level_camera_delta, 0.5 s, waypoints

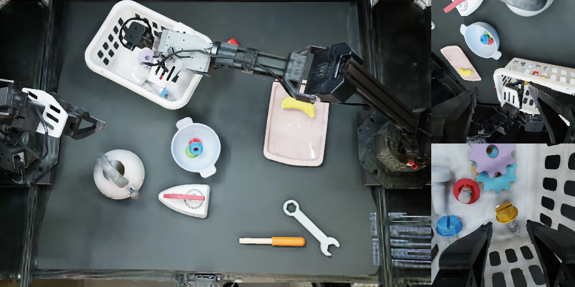R -105 943 408, -5 97 23, 47 -18 86, 41. L -249 745 208, 51 86 1, -75 45 48, 60. Camera 998, -1 98 21, 100 1 0

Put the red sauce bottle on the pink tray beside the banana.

R529377497492506505511 L500500500
